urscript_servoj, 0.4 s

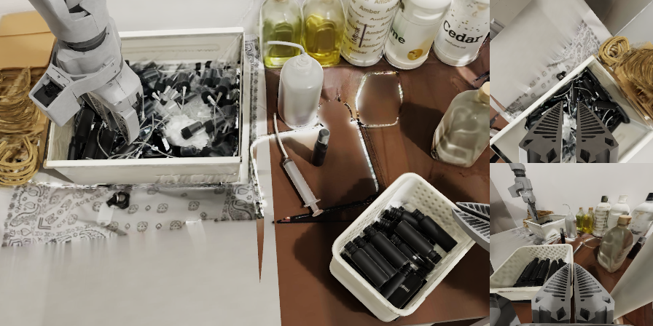R joints -105 -30 42 -115 26 -11 57, 332 -361 101, 67 53 -52, 59 -80 -6, 5. L joints -42 26 105 -72 91 -77 8, 535 146 98, 0 0 -100, 73 68 0, 32. Camera 67 -3 894, 44 -5 -90, -11 -99 0
servoj([-1.8304, -0.5201, 0.7346, -2.0005, 0.4617, -0.1899, 0.9891]) # right
rq_move(245) # right
servoj([-0.7378, 0.4534, 1.8411, -1.2603, 1.5954, -1.3359, 0.1364]) # left
rq_move(188) # left

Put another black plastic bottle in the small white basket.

servoj([-1.8339, -0.5197, 0.7325, -2.0023, 0.4586, -0.1919, 0.9875]) # right
rq_move(253) # right
servoj([-0.8065, 0.4360, 1.9887, -1.2632, 1.6408, -1.2341, 0.2726]) # left
rq_move(184) # left
